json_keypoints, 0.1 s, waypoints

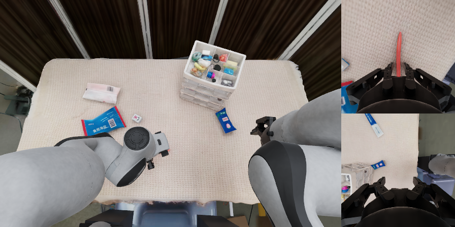R 336 -253 307, 1 1 -100, -100 3 -1, 85. L 336 88 22, 0 0 -100, -92 -38 1, 34. Camera 228 3 842, 36 0 -93, 5 -100 2
{"right": {"points": [334.2, -254.1, 426.7, 388.3, -254.2, 307.4, 283.4, -251.3, 306.0]}, "left": {"points": [336.8, 88.7, 142.4, 311.5, 78.0, 22.5, 361.1, 98.6, 22.2]}}

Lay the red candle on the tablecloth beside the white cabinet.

{"left": {"points": [336.3, 88.2, 140.3, 327.3, 84.2, 20.3, 345.8, 91.7, 20.3]}}
